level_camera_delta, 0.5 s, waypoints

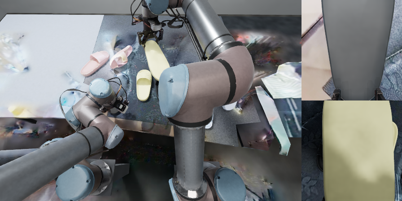R -3 527 605, 0 99 -13, -93 -5 -37, 73. L -228 697 289, -12 98 14, 83 2 56, 50. Camera 764, 0 90 44, 100 0 0

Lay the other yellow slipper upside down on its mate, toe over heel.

R452626440475546490460 L500501501501500500501
